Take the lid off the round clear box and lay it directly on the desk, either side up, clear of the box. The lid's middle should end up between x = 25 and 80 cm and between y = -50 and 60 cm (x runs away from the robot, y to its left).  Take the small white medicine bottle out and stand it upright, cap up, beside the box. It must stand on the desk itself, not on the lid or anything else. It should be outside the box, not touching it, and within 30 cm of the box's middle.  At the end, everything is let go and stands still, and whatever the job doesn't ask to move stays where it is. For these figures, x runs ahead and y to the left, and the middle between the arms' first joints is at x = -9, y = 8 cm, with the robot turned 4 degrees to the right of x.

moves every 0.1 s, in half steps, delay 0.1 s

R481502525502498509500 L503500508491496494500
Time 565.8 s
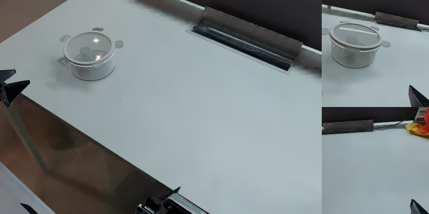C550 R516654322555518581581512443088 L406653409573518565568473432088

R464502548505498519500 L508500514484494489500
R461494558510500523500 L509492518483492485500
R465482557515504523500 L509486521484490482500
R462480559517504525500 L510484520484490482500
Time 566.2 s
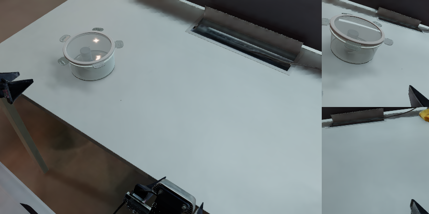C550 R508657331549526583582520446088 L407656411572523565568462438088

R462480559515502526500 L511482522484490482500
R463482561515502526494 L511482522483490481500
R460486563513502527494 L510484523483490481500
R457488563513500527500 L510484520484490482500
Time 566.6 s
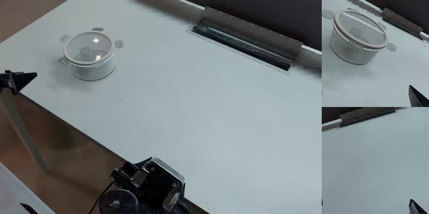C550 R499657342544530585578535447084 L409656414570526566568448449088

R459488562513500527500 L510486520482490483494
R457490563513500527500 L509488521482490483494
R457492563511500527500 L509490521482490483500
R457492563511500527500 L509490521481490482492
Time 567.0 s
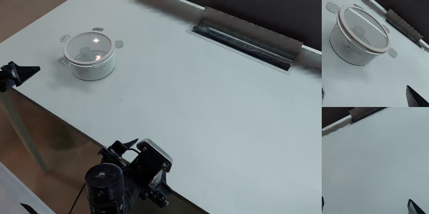C550 R491657352538533586573547450083 L410656417569529566566437459083

R457494563511500527500 L509492521481488482492
R456494561511500527500 L509492521482490483500
R456494561511498527494 L509494521484490482489
R454496562509498528494 L509494521484490482490
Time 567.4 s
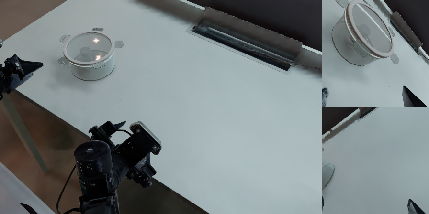C550 R482657366531535588563562453081 L412657421567534566562426475073

R453496564509498528500 L507496520482490483494
R452496562509496528500 L509496521482490483488
R452496562509496528500 L510498520481490482488
R452496562509496528500 L509498518481492482494
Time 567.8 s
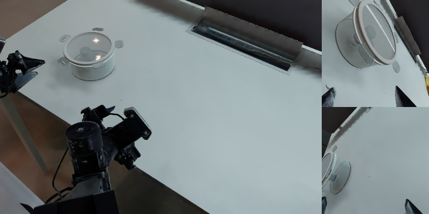C550 R473658378523536590553573457077 L413659424565537566557418490057

R452496562509496528495 L509496518481492482489
R452496562509496528495 L511498517482492483490
R452496562506496528500 L512498519482492483494
R452496562506496528500 L512498519481492482495
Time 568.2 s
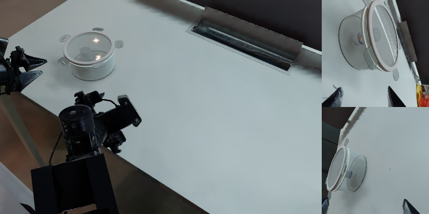C550 R465658388516536592542582461073 L414661427565540565550413503045

R453498561506496528500 L513496517481492482495
R452502559505496526500 L515496516482492483500
R450500560506496528500 L517496515481490485500
R450498560506496528500 L517496515479490483500
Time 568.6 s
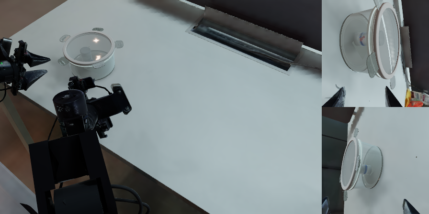C550 R454659402507534594527590465073 L416662430565543563540411520040

R452500559506496528500 L515498516479490483500
R452498559505496526494 L510500510487494490500
R452498559505496526494 L505494504496498495500
R456498554505496524500 L504492502
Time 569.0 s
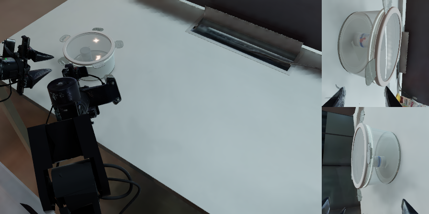C550 R445659414500531595512594469069 L418663432564545562532411531040

R471500535503498518500 L503494500
R480500530502498516500 L501494502
R484498532504498515500 L501494502
R486500531503498513500 L503494500
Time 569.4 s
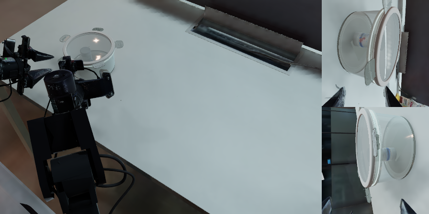C550 R440660421496529596503596471067 L418663432564545562532411532040

R491500527503498510500 L503494500
R494498522502498509500 L501494502
R495498516502500509500 L501494502
R495496516503500508500 L501494502
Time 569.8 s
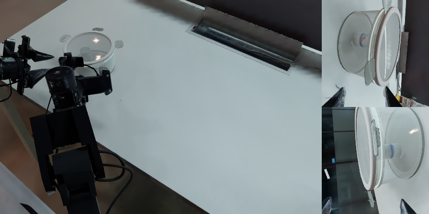C550 R438661426493528596497596472067 L418663432564545562532411532040

R492496516502500506500 L501494502
R492494516502498506500 L503494500
R495494514502498506500 L503494500
R496496508 L501496502
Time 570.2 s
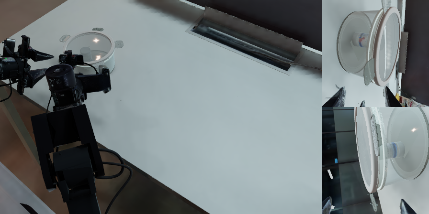C550 R436661429491527596493596473067 L418662432564545562532410531040

R501496504
R501494502 L501496502
R501494502
R501494502
R501494502
R501494502
R501494502
R501494502
R498496501
R500496500
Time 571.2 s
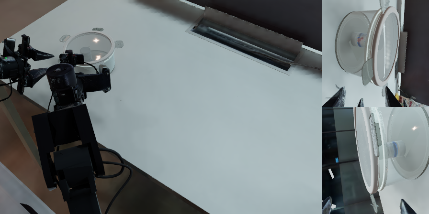C550 R436661429491526596492596473067 L418662433565544562531410531040

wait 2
R499496508 L514508509
R498494517 L525516516
R498496514 L521510514
R497506510 L516502518
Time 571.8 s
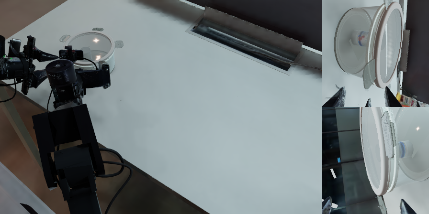C550 R436659432491525596492596474067 L421664434565545561533411531040

R497506510 L516502521
R497504510 L513504517
R499502508 L511504514
R498506507 L510502513
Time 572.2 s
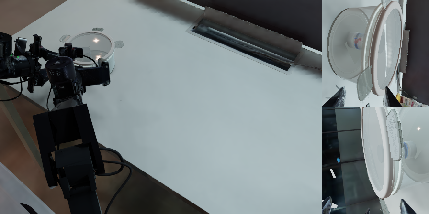C550 R435659433491525596492596474067 L424665436566545561532411531040

R497504510 L506502511
R497502512 L503500508
R498502514 L503500508
R499504508 L502500506
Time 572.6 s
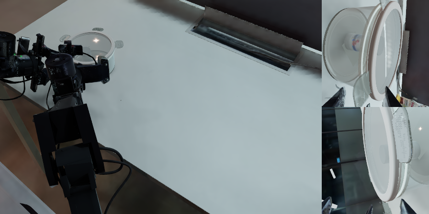C550 R435658435491525596492596474067 L426665438566544561532410531040

R500508503 L501500504500498500460
R498508501 L500500503500498500460
R498506501 L498502501500498500476
R500506500 L498502501500498500491
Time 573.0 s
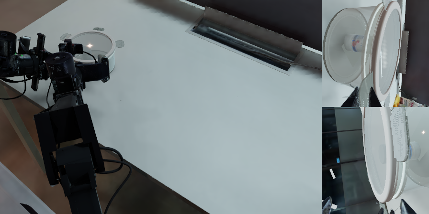C550 R435658436491526596492596473067 L426665438566544561532410530009

R500506500 L497502502500498500491
R500506500 L498502501500498500491
R500506500
R500506500 L497502502
R500506500
R500504500
hold
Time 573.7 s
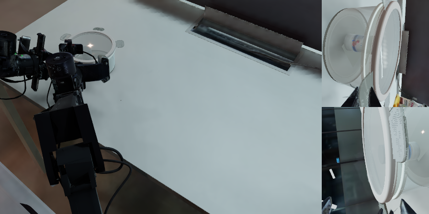C550 R435658436491526596492596473067 L426665438566544561532410530009

hold
hold
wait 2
R503498508
R508494514
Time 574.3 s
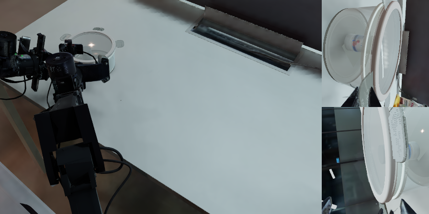C550 R435659436491526596492596473067 L426665438566544561532410531009

R508494514
R507498512
R505502506 L500496500
R502500503 L502492499
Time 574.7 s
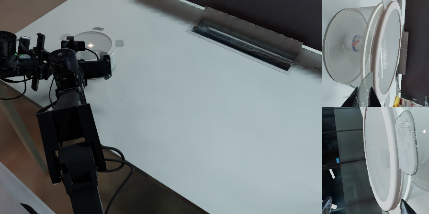C550 R436658439490526596492596473067 L426665438565544562532410530009

R500500503 L502484499
L503478500
L504482499
L504484499
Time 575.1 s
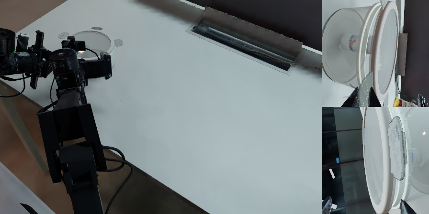C550 R436658439490526596492596473067 L426663439564544563532410531009

R502498499 L503486498
L504482499
R500498497 L504482499
L503488498
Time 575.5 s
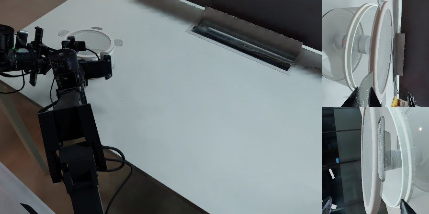C550 R436659439490527596492596473067 L426660439564544563532410531009

L503494498
R499496498 L503498498
R499496498 L503498498
R499494498 L503498498
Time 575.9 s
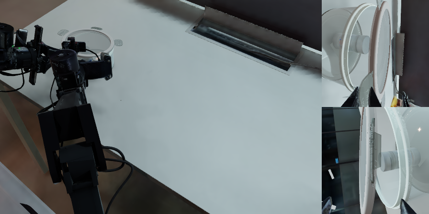C550 R436659439491527596492596472067 L426659439564544563532410531009

R499494498 L503496498
R499494498 L503498498
R499494498 L503498498
R499494498 L503498498
R500492500 L503498498
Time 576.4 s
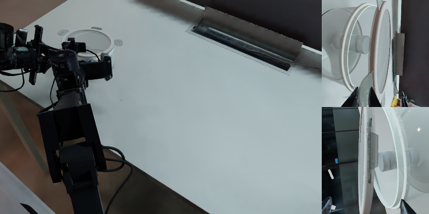C550 R436659439491527596492596472067 L426659439564544563532410531009

R500492500 L503498498
R500492500 L503498498
R500492500 L502498499
R500494500
R500494500
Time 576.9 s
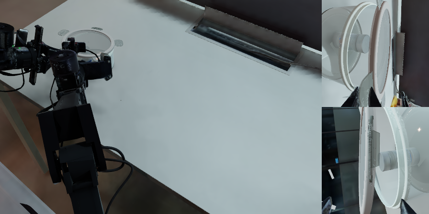C550 R436659439491527596492596472067 L426659439564544562532410531009

R500494500
R500494500
R500494500
R500496500
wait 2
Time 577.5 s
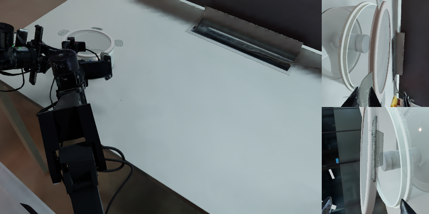C550 R436659439491526596492596473067 L426659439564544562532410531009

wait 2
R503496470 L501484512
R505494441 L501470522
R504488446 L500470520
R506486448 L507462520
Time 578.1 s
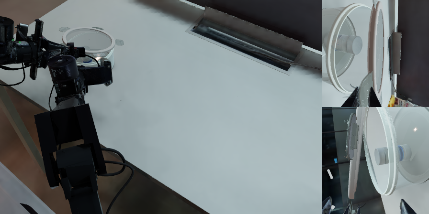C550 R437659433491528596493596472067 L427656441565544562531410531009

R511490439 L514450522
R512490436 L518438524
R512486436 L522444526
R513488435 L527450529498498501491
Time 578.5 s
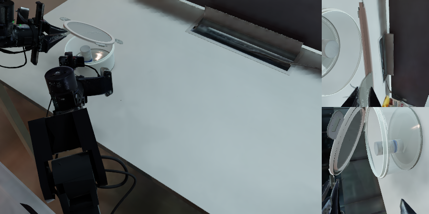C550 R439656421491527596493596473067 L430646445566543562531410530009

R515490433 L533452533
R510494460 L519474521
R508494458 L522478526
R512496443 L532474536500498503491
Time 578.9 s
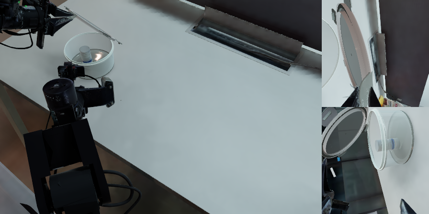C550 R441653409491526596493596474067 L436635451566542561530409530009

R513492432 L543462543
R508494461 L526476528
R508498458 L516470521502498499491
R512500440 L516454521
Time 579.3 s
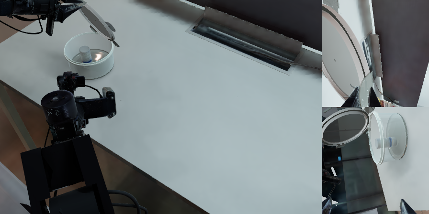C550 R443650398491525596493596474067 L443629457566543561531410530009

R513494432 L519438525505498496491
R508496464 L495450536503498500491
R502504489 L471466547500496507491
R500510500 L468482540499496508491
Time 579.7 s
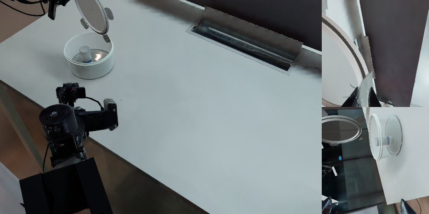C550 R445648389491525596493596475067 L444618463567541563529409528009

R500510500 L466494538498498511491
R500510500 L461504545498502514491
R500510500 L448504554498500514491
R500510500 L465504537500500510491
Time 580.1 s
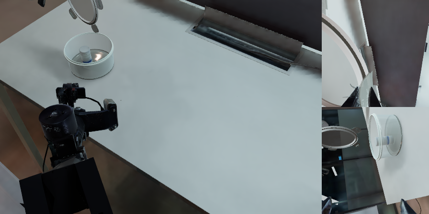C550 R445648388491525596493596475067 L436616472563545563535411529009

R500510500 L468508534500502510491
R500510500 L463508541498502511491
R500508500 L450510553498500514491
R500508500 L449524552499498516491
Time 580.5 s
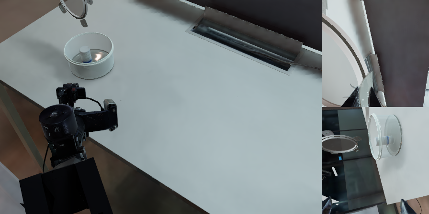C550 R445649388491525596492596474067 L428617480559549563540413530009

R500506500 L455538547499500516491
R500506500 L462540542498500514491
R500506500 L468546537498502514491
R500504500 L470552533501500514491
